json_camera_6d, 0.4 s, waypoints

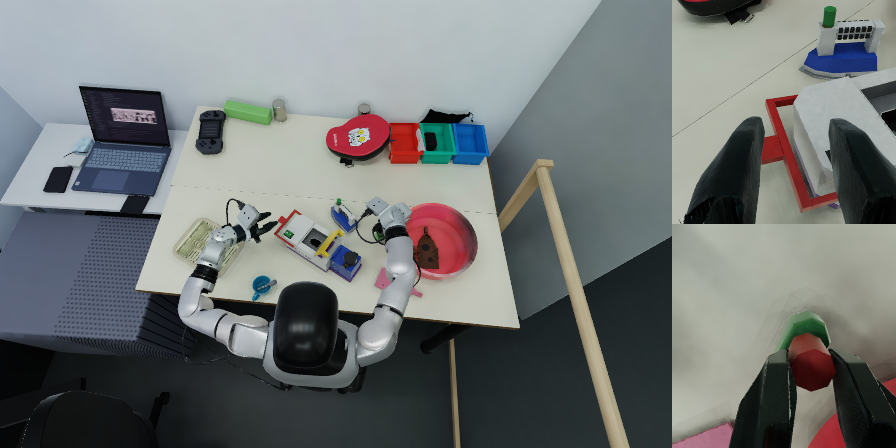R 147 20 1131, -19 27 94, 76 -57 32, 19. L -196 -16 1060, 71 -37 60, 64 70 -32, 30. Camera 1083, 2 -47 -88
{"right": {"position": [0.147, 0.020, 1.131], "rotation": [-0.626, -0.773, 0.101, 0.757, -0.572, 0.316], "gripper": 0.019}, "left": {"position": [-0.196, -0.016, 1.060], "rotation": [0.303, -0.609, -0.733, 0.638, 0.701, -0.319], "gripper": 0.030}}

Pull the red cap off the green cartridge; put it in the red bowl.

{"right": {"position": [0.129, -0.007, 1.060], "rotation": [-0.727, -0.683, -0.068, 0.638, -0.709, 0.301], "gripper": 0.003}, "left": {"position": [-0.113, -0.003, 0.997], "rotation": [0.607, -0.186, -0.773, 0.219, 0.974, -0.062], "gripper": 0.050}}
